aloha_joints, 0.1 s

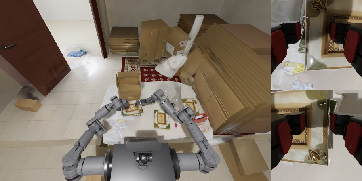R joints -13 96 38 -43 46 77 29, 655 -43 84, 40 22 -89, 20 -97 -15, 68. L joints -145 -97 144 -76 -28 97 -70, 616 153 78, 34 -12 -93, 14 -98 17, 78. Camera -81 49 1256, 64 -4 -77, -4 -100 2
[-2.535, -1.692, 2.508, -1.323, -0.491, 1.693, -1.219, 0.74, -0.234, 1.676, 0.656, -0.757, 0.811, 1.353, 0.504, 0.64]

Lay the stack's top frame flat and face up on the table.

[-2.536, -1.690, 2.507, -1.328, -0.491, 1.696, -1.220, 0.43, -0.233, 1.674, 0.656, -0.759, 0.812, 1.355, 0.507, 0.34]
